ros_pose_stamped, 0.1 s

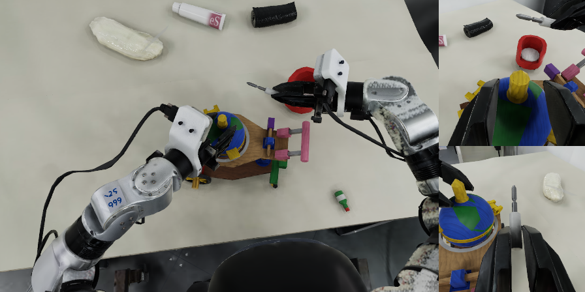R 369 -89 208, 36 89 -28, 93 -37 -1, 10. L 330 13 199, 67 -68 -28, -69 -72 7, 38. Camera 94 49 686, 37 -5 -93, -13 -99 0
right_pose: {position: {x: 0.3691, y: -0.0890, z: 0.2083}, orientation: {x: -0.663, y: -0.446, z: -0.497, w: 0.339}}
right_gripper: {position: 0.0096}
left_pose: {position: {x: 0.3299, y: 0.0127, z: 0.1989}, orientation: {x: 0.751, y: -0.280, z: 0.543, w: 0.251}}
left_gripper: {position: 0.0380}

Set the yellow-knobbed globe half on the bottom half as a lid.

right_pose: {position: {x: 0.3692, y: -0.0891, z: 0.2085}, orientation: {x: -0.663, y: -0.446, z: -0.497, w: 0.339}}
right_gripper: {position: 0.0000}
left_pose: {position: {x: 0.3331, y: 0.0151, z: 0.2028}, orientation: {x: 0.707, y: -0.336, z: 0.543, w: 0.306}}
left_gripper: {position: 0.0396}
